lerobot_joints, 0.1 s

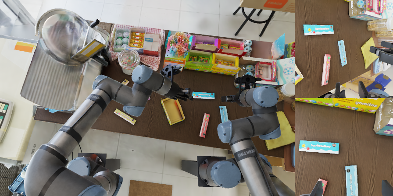R joints -76 -61 -133 -62 86 11, 360 -405 202, 24 -1 -97, 4 -100 2, 88. L joints -115 -91 -113 -50 47 -24, 339 -165 271, -9 -70 -71, -8 -70 71, 32. Camera 66 6 1203, 28 2 -96, 3 -100 -1
{"right_j1.pos": -76.1, "right_j2.pos": -61.3, "right_j3.pos": -133.5, "right_j4.pos": -62.1, "right_j5.pos": 86.1, "right_j6.pos": 10.9, "right_grip.pos": 100, "left_j1.pos": -114.7, "left_j2.pos": -90.8, "left_j3.pos": -112.8, "left_j4.pos": -50.0, "left_j5.pos": 47.4, "left_j6.pos": -24.3, "left_grip.pos": 37}

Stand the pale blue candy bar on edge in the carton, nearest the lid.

{"right_j1.pos": -78.2, "right_j2.pos": -65.5, "right_j3.pos": -146.2, "right_j4.pos": -53.8, "right_j5.pos": 88.6, "right_j6.pos": 8.0, "right_grip.pos": 100, "left_j1.pos": -114.7, "left_j2.pos": -90.8, "left_j3.pos": -112.8, "left_j4.pos": -50.0, "left_j5.pos": 47.4, "left_j6.pos": -24.3, "left_grip.pos": 38}
